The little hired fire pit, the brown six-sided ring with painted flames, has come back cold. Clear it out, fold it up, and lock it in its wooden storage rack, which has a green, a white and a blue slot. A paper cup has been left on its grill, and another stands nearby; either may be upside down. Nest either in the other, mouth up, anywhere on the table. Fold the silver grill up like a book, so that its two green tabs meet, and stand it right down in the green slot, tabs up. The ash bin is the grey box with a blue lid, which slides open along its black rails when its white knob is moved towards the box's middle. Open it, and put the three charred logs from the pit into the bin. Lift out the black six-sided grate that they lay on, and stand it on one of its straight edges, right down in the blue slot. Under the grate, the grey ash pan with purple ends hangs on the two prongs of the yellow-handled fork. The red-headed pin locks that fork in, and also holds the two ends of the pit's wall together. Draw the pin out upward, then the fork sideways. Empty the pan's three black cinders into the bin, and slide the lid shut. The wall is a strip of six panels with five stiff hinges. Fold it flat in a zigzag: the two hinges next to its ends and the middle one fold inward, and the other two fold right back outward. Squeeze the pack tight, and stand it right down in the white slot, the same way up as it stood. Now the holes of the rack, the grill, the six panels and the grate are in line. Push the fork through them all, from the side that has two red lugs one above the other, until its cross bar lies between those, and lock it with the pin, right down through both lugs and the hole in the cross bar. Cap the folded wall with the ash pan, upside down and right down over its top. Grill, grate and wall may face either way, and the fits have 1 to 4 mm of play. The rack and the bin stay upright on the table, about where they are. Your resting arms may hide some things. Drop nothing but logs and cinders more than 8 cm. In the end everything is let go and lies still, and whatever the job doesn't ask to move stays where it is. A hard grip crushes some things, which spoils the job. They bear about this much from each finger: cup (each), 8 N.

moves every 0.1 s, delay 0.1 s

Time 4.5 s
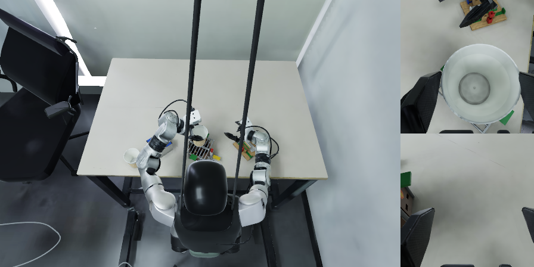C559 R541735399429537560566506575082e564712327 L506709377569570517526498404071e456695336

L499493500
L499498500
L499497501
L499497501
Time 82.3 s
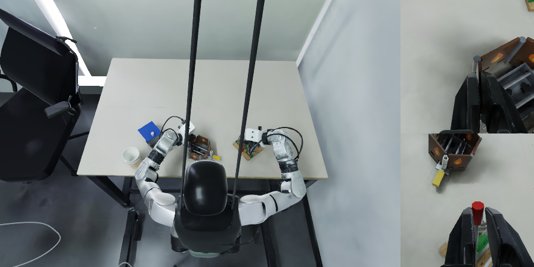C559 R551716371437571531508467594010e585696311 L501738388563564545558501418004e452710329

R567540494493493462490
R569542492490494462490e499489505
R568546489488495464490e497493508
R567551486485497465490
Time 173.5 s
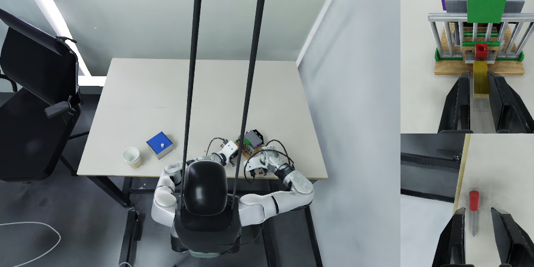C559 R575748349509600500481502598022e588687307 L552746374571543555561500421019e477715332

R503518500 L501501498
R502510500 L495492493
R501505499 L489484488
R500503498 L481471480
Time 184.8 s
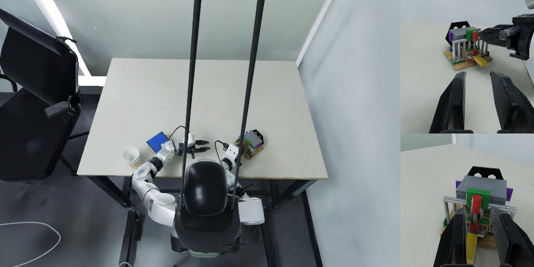C559 R550730370563515576577499437021e551733301 L516728371598511517518499402023e450712326

R490483484e486502494 Le499499500
R494487489500501497500
R494494493
R494498496
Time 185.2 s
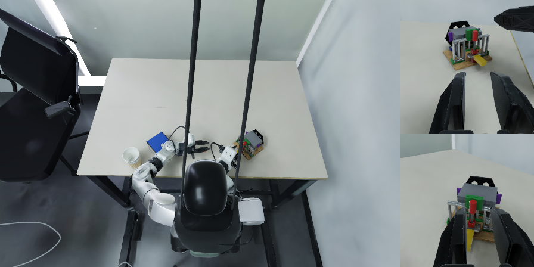C559 R547723365564514576577498436021e546734300 L516729371598511517518499402023e450712326

R497500499
R498501499
R498501499
R498501499
R498501499
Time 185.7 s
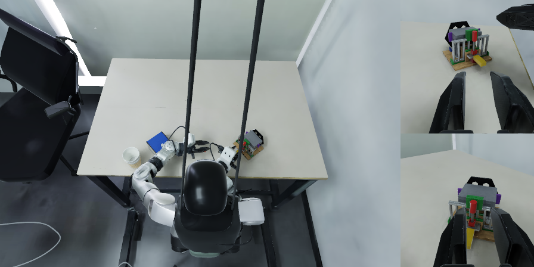C559 R545722364563514576577498436021e545734300 L516728371598511517517499402023e450712326

hold
hold
hold
hold
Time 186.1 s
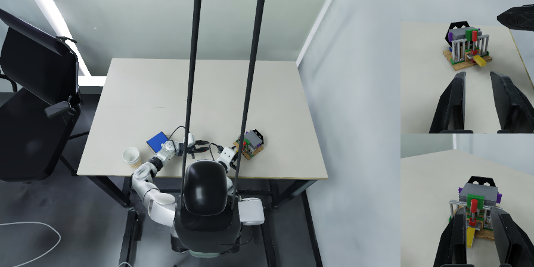C559 R545722364563514576577498436021e545734300 L516728371598511517517499402023e450712326

hold
hold
hold
hold
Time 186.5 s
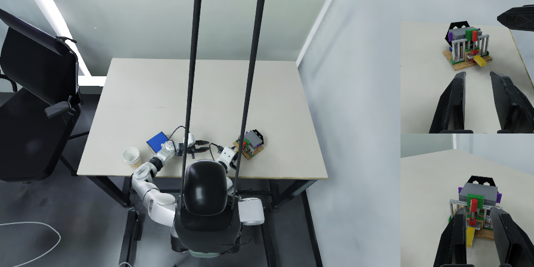C559 R545723364563514576577498436021e545734300 L516728371598511517517499402023e450712326

hold
hold
hold
hold
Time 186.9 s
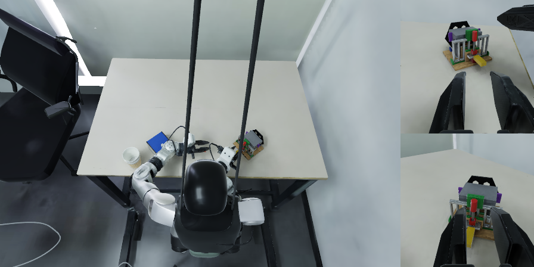C559 R545723364563514576577498436021e545734300 L516728371598511517517499402023e450712326

hold
hold
hold
hold
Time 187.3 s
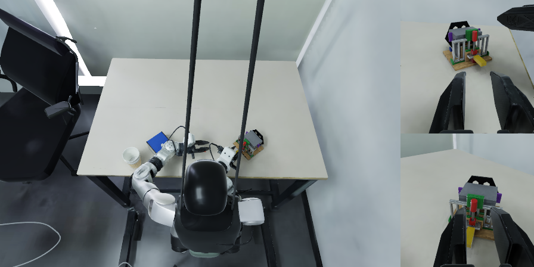C559 R545723364563514576577498436021e545734300 L516728371598511517517499402023e450712326

done
